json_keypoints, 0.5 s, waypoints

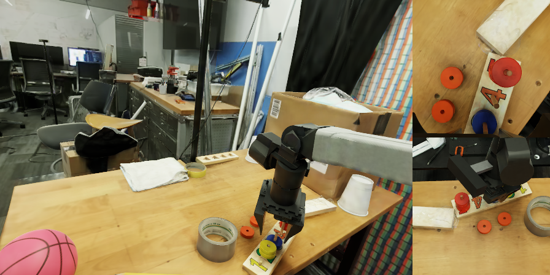R 405 24 43, 21 -26 -94, -80 -60 -1, 52. Camera 139 409 409, 80 -51 -32, -51 -85 10
{"arm": {"points": [380.3, 55.1, 155.8, 433.7, 45.0, 42.9, 376.2, 2.2, 42.3]}}

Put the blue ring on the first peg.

{"arm": {"points": [376.9, 57.2, 141.3, 429.1, 42.8, 28.4, 371.1, 1.3, 29.4]}}
